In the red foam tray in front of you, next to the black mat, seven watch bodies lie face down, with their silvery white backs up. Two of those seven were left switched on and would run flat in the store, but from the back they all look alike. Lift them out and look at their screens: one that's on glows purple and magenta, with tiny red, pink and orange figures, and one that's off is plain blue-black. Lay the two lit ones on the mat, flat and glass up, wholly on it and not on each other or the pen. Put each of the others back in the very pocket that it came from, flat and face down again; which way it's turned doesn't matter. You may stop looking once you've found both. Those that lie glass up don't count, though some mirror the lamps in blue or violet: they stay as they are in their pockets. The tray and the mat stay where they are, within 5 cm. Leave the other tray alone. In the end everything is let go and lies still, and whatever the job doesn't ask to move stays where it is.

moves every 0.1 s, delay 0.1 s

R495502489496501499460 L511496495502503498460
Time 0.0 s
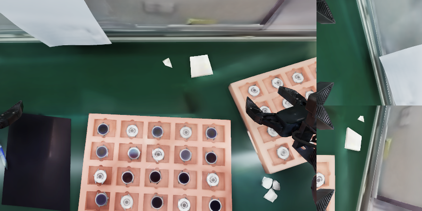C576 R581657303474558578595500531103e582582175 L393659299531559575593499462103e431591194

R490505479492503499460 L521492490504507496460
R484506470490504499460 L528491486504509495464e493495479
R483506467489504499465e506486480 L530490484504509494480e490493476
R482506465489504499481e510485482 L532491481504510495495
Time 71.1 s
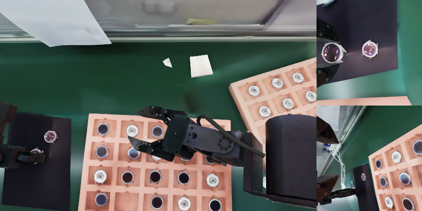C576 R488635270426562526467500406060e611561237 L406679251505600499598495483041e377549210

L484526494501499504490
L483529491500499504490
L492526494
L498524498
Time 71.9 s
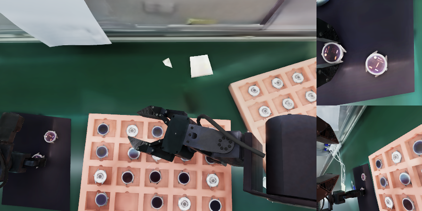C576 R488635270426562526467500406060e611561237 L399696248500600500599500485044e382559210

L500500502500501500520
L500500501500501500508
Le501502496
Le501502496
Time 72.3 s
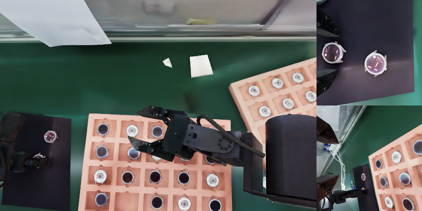C576 R488635270426562526467500406060e611561237 L399696249499600500599500484064e383559210

hold
hold
L500488501
L500476501
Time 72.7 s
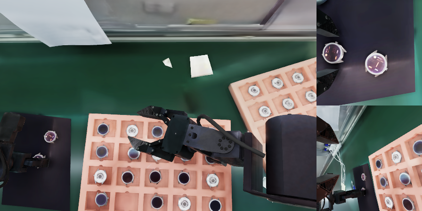C576 R488635270426562526467500406060e611561237 L400695248500600500599500484064e382559209

L495468501
L495468500
L495473500
L496478500
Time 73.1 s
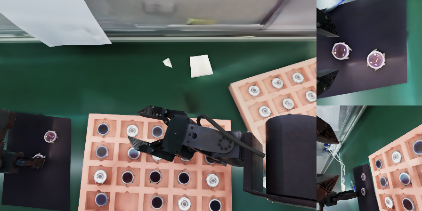C576 R488635270426562526467500406060e611561237 L400683249501600500599499484064e377550209

L496486500
L496489500
L497489500
L497489501
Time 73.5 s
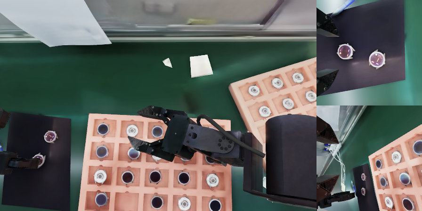C576 R488635270426562526467500406060e611561237 L400678248500600499599499484064e375545208

L497491502
L497492501
L498492501
L498492501
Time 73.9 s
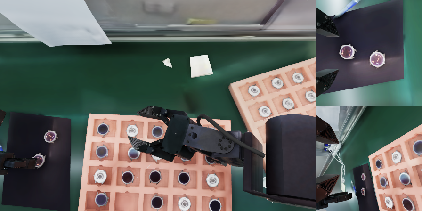C576 R488635270426562526467500406060e611561237 L400675248500600499599500484064e374542208

L498492502
L497495502
L497498502
L498499501
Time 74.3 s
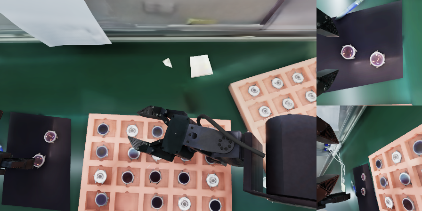C576 R488635270426562526467500406060e611561237 L400673248500600500599500484064e373540208

L498499502
L498499502
hold
hold
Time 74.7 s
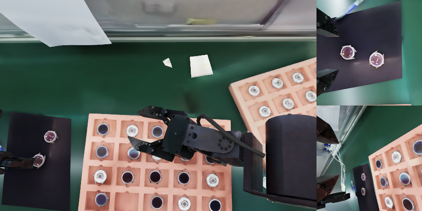C576 R488635270426562526467500406060e611561237 L400672249500600500599500484064e373540208

hold
hold
hold
hold
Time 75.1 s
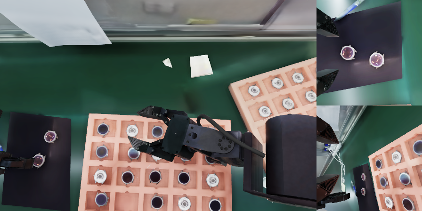C576 R488635270426562526467500406060e611561237 L399672249500600500599500484064e373540208

hold
hold
hold
hold
